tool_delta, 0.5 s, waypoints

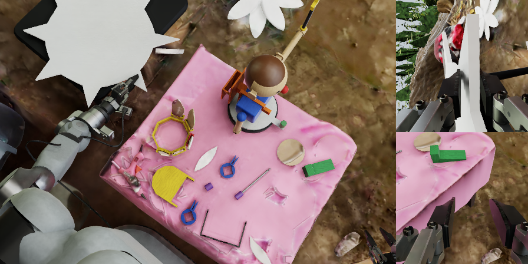R 466 1123 26, -14 68 72, 98 0 18, 41. L -212 1322 543, 56 27 79, -15 96 -22, 18. Camera 1275, 0 97 26, 100 0 0

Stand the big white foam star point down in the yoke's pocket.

R500500500500500500499 L499484495512500500482
